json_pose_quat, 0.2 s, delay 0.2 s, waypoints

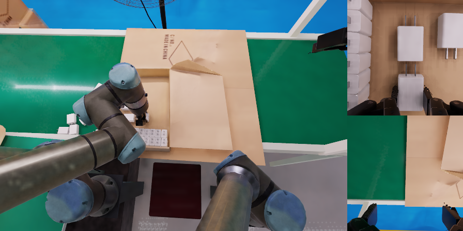R 378 -362 427, 51 -1 -86, 0 100 -1, 87. L 323 147 61, 0 0 -100, 100 4 0, 34. Camera 70 -8 750, 36 4 -93, 5 -100 -2
{"right": {"position": [0.378, -0.362, 0.427], "rotation": [0.263, -0.004, 0.965, -0.005], "gripper": 0.087}, "left": {"position": [0.323, 0.147, 0.061], "rotation": [0.000, 0.693, 0.721, 0.000], "gripper": 0.034}}

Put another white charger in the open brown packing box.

{"left": {"position": [0.323, 0.147, 0.071], "rotation": [0.001, 0.694, 0.720, 0.000], "gripper": 0.042}}
